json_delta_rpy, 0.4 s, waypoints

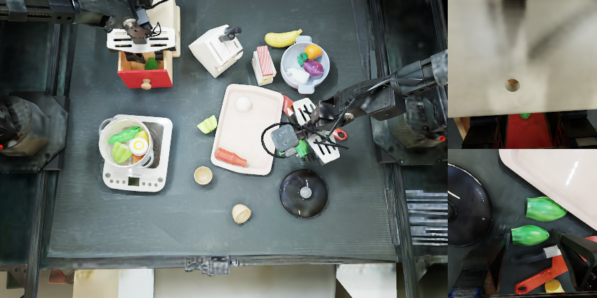R -40 -200 12, -11 22 -97, 93 37 -2, 61. L 181 168 42, 12 1 -99, 1 -100 -1, 29. Camera -230 -19 806, 22 1 -97, -2 -100 -1

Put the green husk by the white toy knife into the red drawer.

{"right": {"position": {"x": 0.1, "y": -2.8, "z": -3.0}, "rotation": {"roll": -0.7, "pitch": -0.1, "yaw": 0.5}, "grip": 1.00}, "left": {"position": {"x": 1.1, "y": 1.1, "z": -2.0}, "rotation": {"roll": 0.2, "pitch": 0.3, "yaw": 0.5}, "grip": 0.44}}
